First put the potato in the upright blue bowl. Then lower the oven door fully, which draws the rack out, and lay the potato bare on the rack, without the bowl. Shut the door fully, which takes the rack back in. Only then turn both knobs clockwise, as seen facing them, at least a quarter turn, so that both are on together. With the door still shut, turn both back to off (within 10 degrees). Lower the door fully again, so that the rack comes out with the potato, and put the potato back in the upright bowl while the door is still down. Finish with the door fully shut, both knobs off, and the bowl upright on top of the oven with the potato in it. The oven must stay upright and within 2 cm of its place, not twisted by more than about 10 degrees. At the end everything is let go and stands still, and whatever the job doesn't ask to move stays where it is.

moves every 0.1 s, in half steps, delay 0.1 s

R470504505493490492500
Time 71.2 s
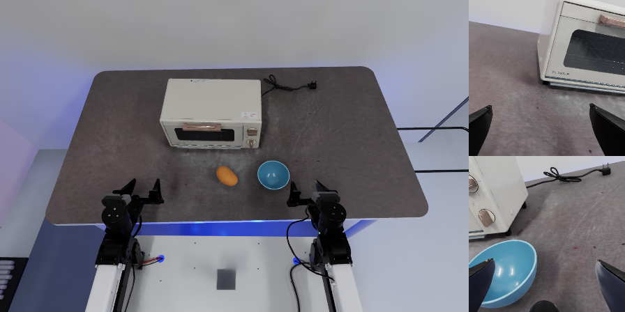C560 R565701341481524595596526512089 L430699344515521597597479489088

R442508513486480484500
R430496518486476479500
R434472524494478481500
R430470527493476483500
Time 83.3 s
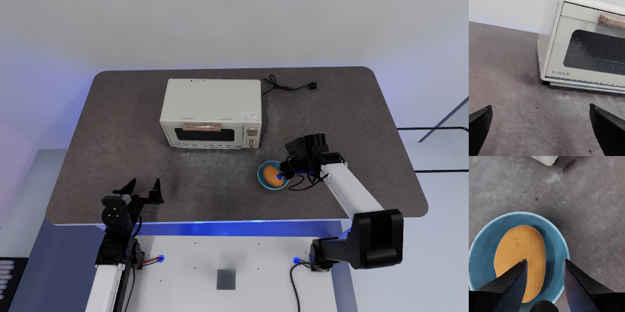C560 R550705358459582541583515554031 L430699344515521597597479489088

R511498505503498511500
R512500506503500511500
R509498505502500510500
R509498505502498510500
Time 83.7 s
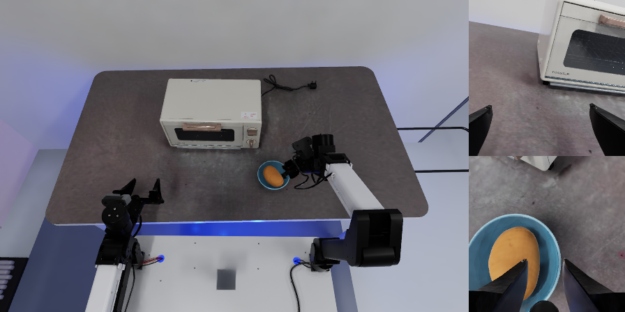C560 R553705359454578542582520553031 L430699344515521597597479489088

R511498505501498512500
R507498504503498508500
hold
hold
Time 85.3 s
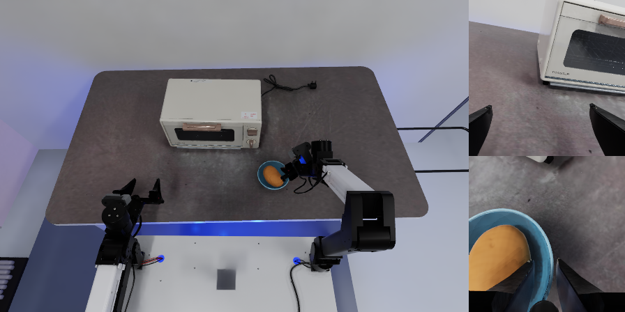C560 R552715361449575542580523555020 L430699344515521597597479489088

R498516504
R498516504
R499512502
R502506501498502499480
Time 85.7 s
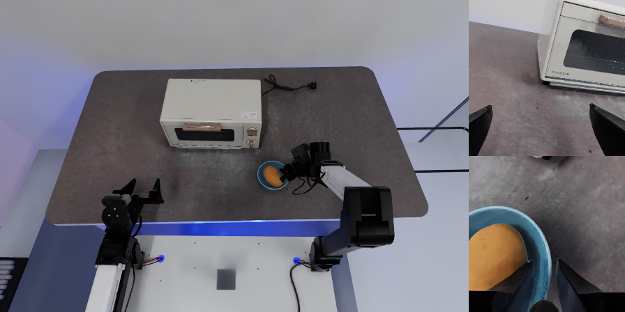C560 R551718362449575542580523555020 L430699344515521597597479489088

R502504501498502499480
R502504501498502499492
R502504501498502499492
R502504501498502499492
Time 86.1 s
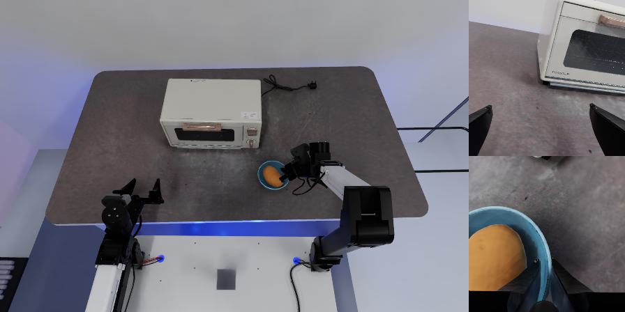C560 R551718362449575543580523555009 L430699344515521597597479489088

hold
hold
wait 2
R507476513499504497492
R513450527499506497492
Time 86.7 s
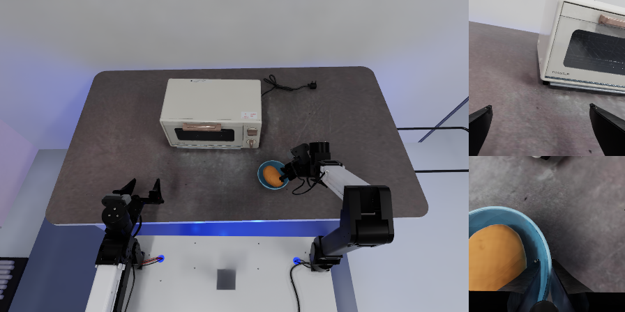C560 R552718362449575542581524554009 L430699344515521597597479489088

R514440530
R519462541501508503492
R526488554500510504492
R531496567501512503492
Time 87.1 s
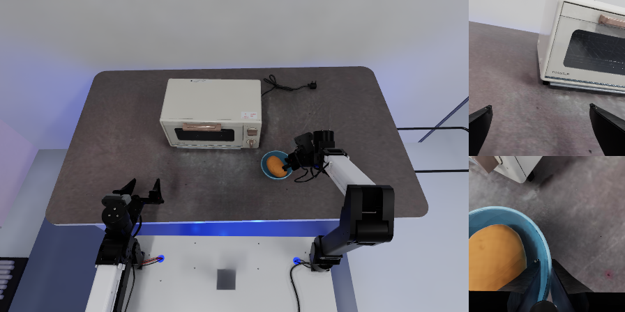C560 R555711370453576544584522550009 L430699344515521597597479489088

R518490548503508504492
R517490549505508503492
R524496559503510504492
R530500569503512504492
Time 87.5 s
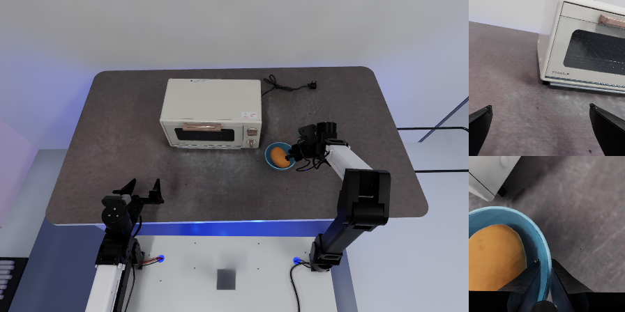C560 R561712381456577547587523543009 L430699344515521597597479489088

R522516549504510502492 L511496510503502515462
R511532531504506502492 L522490518504502531462
R503528517 L523480525510500541477
R502516510 L519472528514498543495
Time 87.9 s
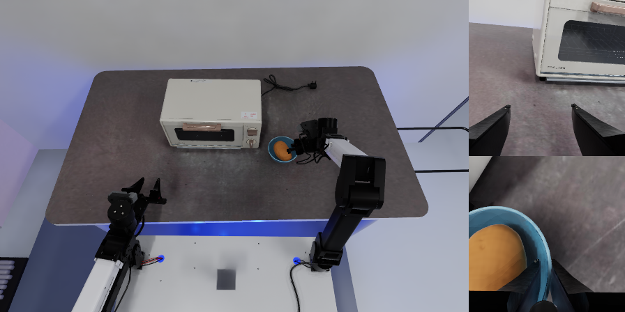C560 R564717387459576549589523539009 L434701345516524596599490486053

R502506505504500502514 L508468520514498525500
R501504503502500501511 L499470511511496510500
R500504500500500500507 L498480504508498502500
L499484502
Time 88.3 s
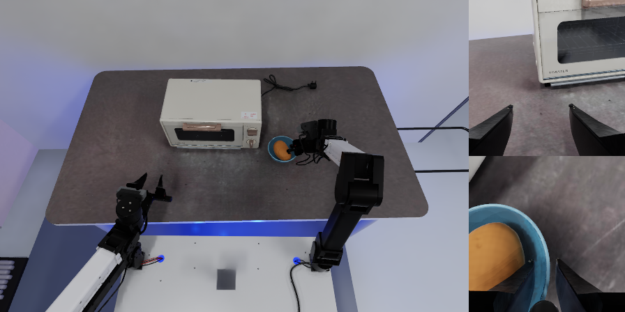C560 R564719388458576550589523539019 L436699348512522597599505487051

L499486502
L499490502
R501468498 L507488508503500511500
R502438496 L515486514505500521500
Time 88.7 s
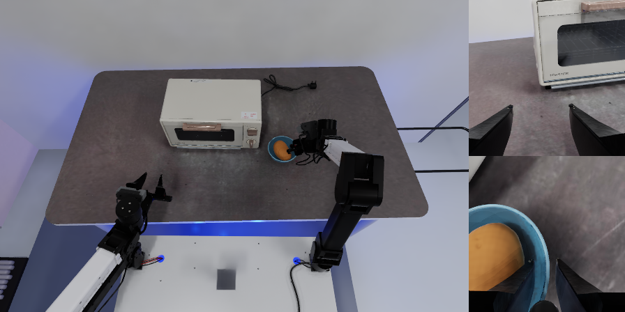C560 R564718388458576550589523539019 L436698348512521597599507487051

R504418497 L516482517507502526500
R504446497 L508484511507500517500
R487474482489498490500 L515484514507500522500
R472484472482496477500 L523484521509502531500
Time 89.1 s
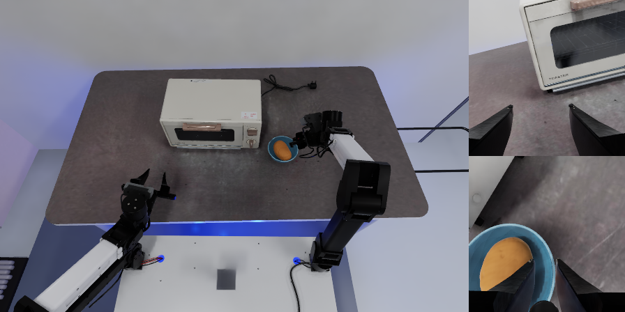C560 R565707388460576551590522539019 L439697351510521597597521486051

R465478468481496468540 L527478527509502539500
R467478467480496465540 L527474527511502539500
R472482468480498465540 L527476525511502539500
R473480466479498467523 L526478524511502539500
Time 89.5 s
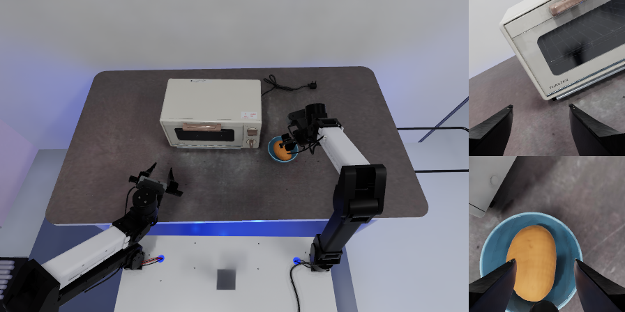C560 R557703383474588540591508541057 L444695355507519598588544485051

R485490477484500478511 L526478524511502539500
R500498487491502491500 L527480525510502541500
R507502495 L527480525510502541500
R503498499 L528482524509502540500
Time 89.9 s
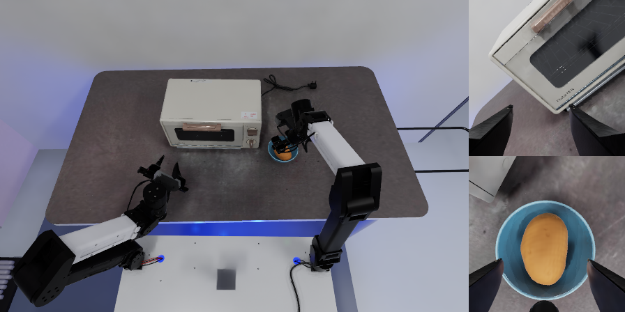C560 R555701380485593533591500542074 L450692361504515599570570486051

L528482524509502540500
L528484524509504540500
L528484524508504542500
L528484524508502542500
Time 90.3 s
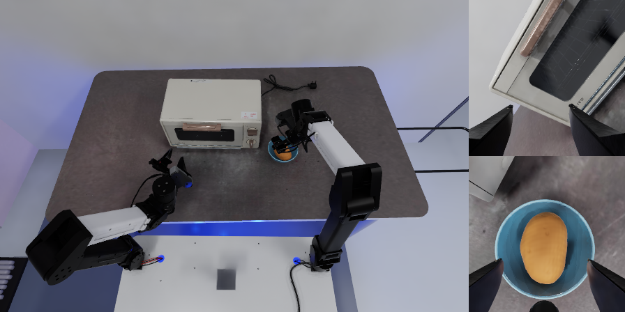C560 R555701380485593533591500542074 L455689365504512599552585488051

L528484524508502542500
L528486524509502540500
L518492514505502525500
L516492513504502522500
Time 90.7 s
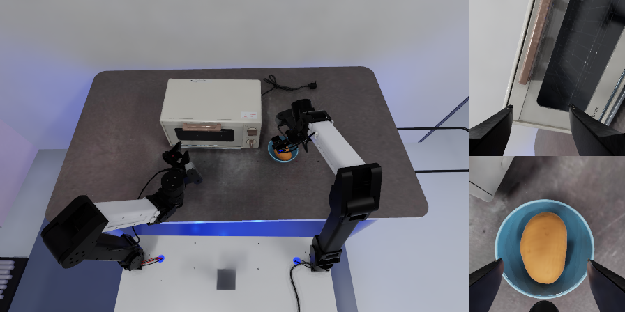C560 R555701380485593533591500541074 L460686369503508600529595492051

L517492515505502525500
L520492514505502525500
L512496508503502515500
L510496507503500513500
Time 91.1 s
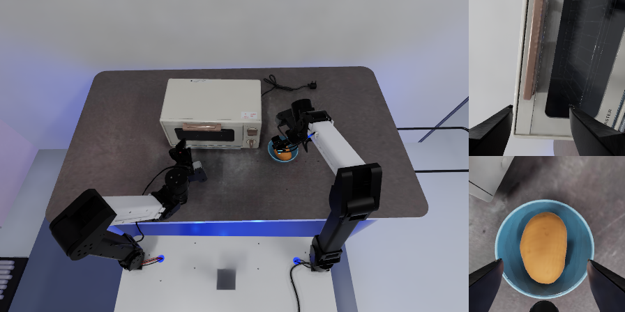C560 R555701380485593533591500541074 L463685372503505600515599494051

L512496508502500514500
L512496508502502514500
L512498508501502516500
L512498511503502517500
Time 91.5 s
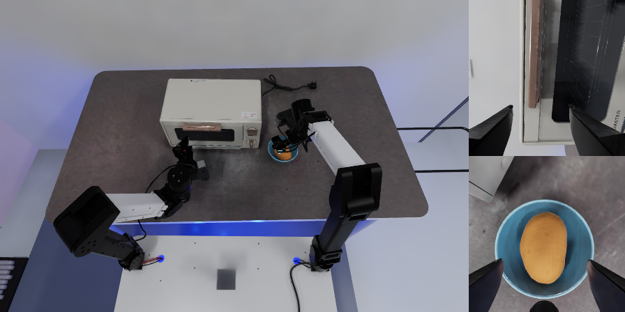C560 R555701380485593533591500541074 L465684373503504600506600496051

L510500507501502512500
L505500503
L504502502
L503504499
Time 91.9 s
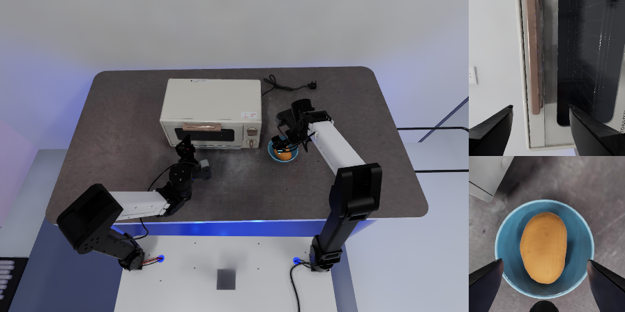C560 R555701380485593533591500541074 L466683374503504600499600496051

L503504499
L503504499
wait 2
L502496530500500500482
L503490560501500498482
L501490555500498500490
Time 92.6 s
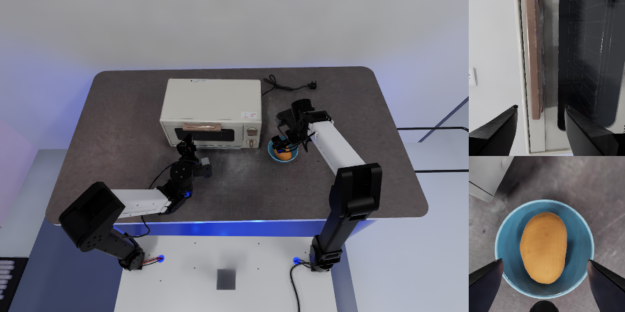C560 R555701380485593533591500541074 L466683378503504600499600496038

L501496541
L501500541
L499500533
L499500520
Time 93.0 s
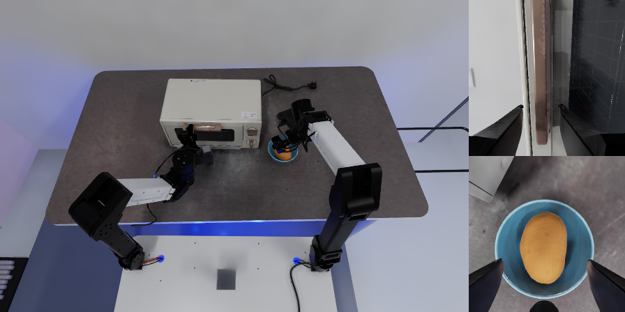C560 R555701380485593533591500541074 L467682387502504600500600496033

L500502509500502500468
L500502504500500500468
L499500502500500500483
L499498502500500500487
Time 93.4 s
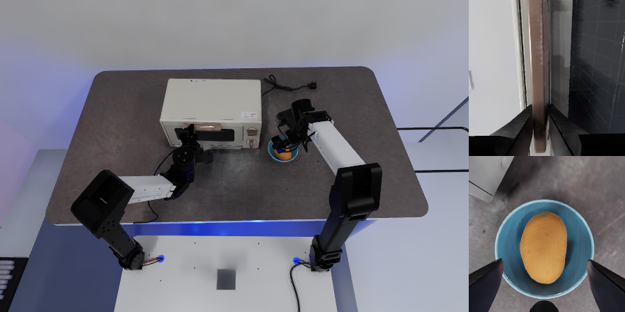C560 R555701380485593533591500541074 L467682388503504600499600496014

L499498502500500500487
L499498502500500500487
L499502484
L498506465
L499514445
L495522435
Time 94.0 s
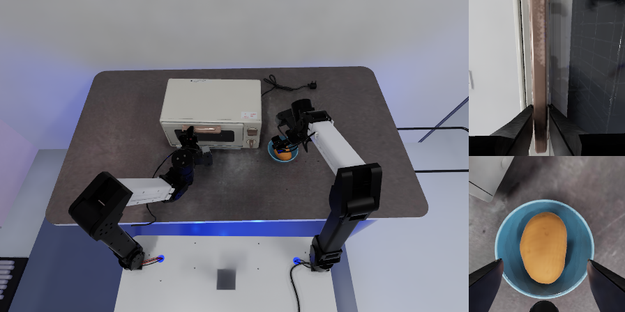C560 R555701380485593533591500541074 L467683385504504600500600496015

L495532435
L495538435
L496546437
L495554439498498504484
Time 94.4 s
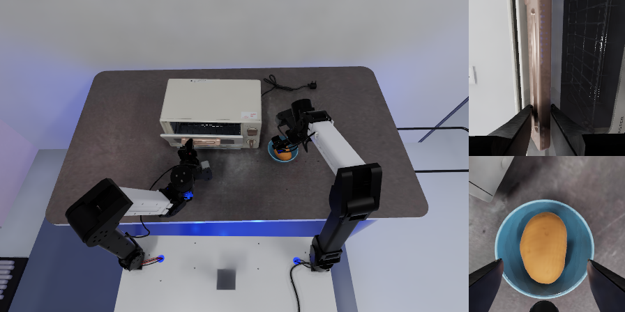C560 R555701380485593533591500541074 L466687372503502600501600498018

L497560445496498503483
L498566447496500503483
L497552467494500504518
L497534483493502505518
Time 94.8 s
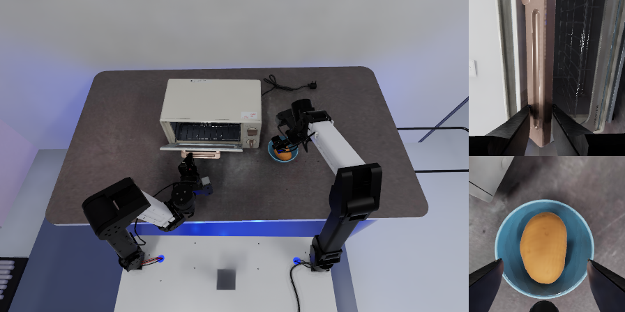C560 R555701380485593533591500541074 L466694364502500600503600500021

L498524495492502507513
L499512497
L499510497
L499510497
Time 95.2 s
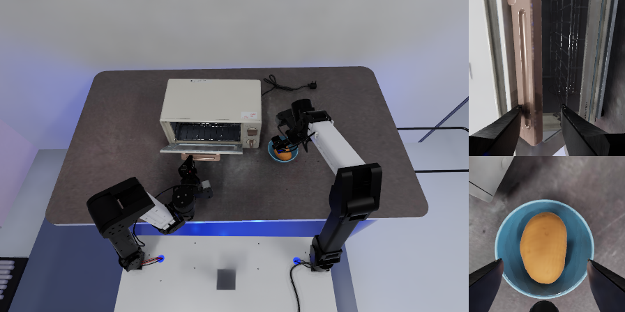C560 R555701380485593533591500541074 L466696363502502600501600498036

L499510497
L487494486487500504517
L476476477476500503516
L466470487467500499509
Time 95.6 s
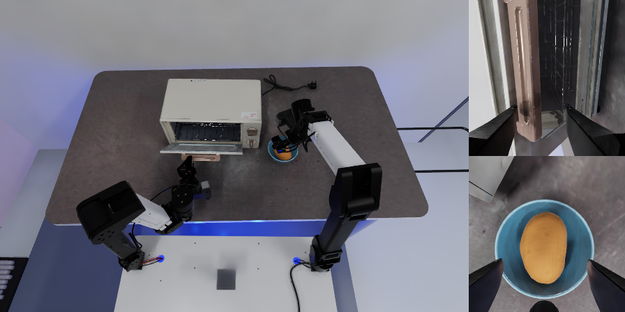C560 R555701380485593533591500541074 L465696362503508600499600492047

L462482503462500501500
L461488509456500502500
L461484509457500500500
L466486514460500500500
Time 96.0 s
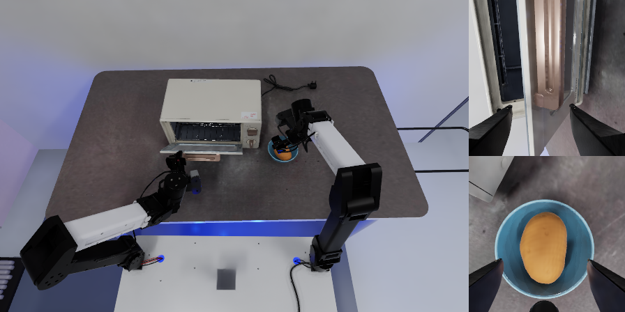C560 R555701380485593533591500541074 L457691362502532595498595468052

L470492519460500500500
L486518515467502499478
L498542508474502498478
L505554487481502497489
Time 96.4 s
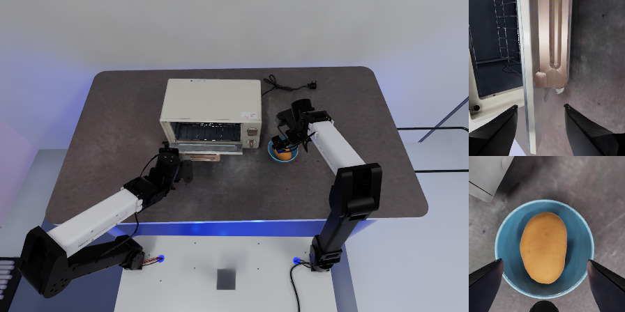C560 R555701380485593533591500541074 L452694364501555584497583445037

L505554469486500497500
L503532477493500496500
L503534481495500497500
L505538487496500495500
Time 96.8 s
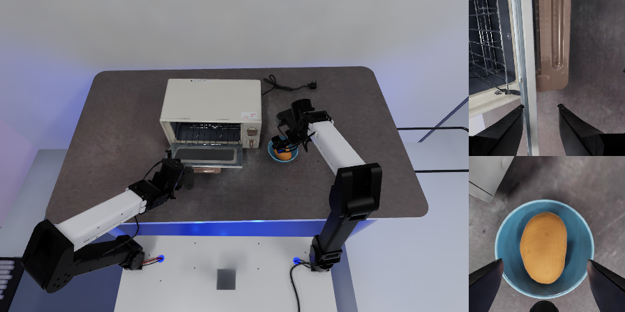C560 R555701380485593533591500541074 L451705359501565576496576436031

L506530492
L507526499501500494507
L511520505503500495507
L511520505503500495500
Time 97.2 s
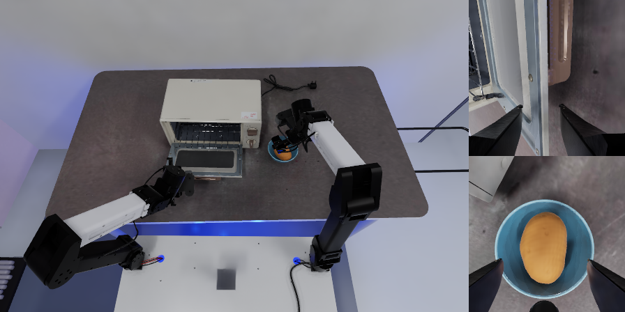C560 R555701380485593533591500541074 L451715355500569572496572431037

L510510507505500494500
L509506509505500494500
L510502512505500494500
L510502512507500495500
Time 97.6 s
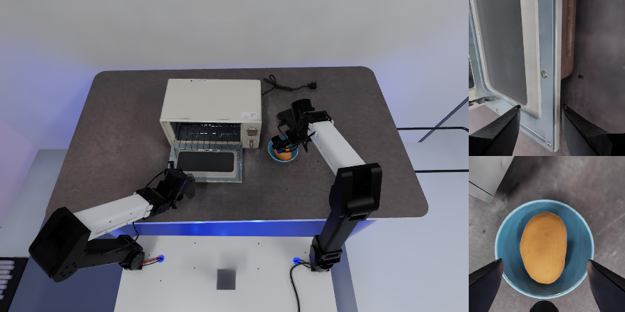C560 R555701380485593533591500541074 L451718355500570572497572430037

L508502511506500496500
L508502511506500496500
L510502512505500494500
L510498512505500494500
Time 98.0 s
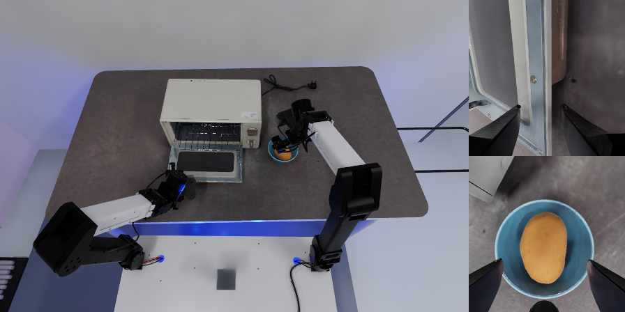C560 R555701380485593533591500541074 L451721355500570571497571430037

L508492511507500495500
L505488512506500496500
L506488510506500496500
L506488510506500496500
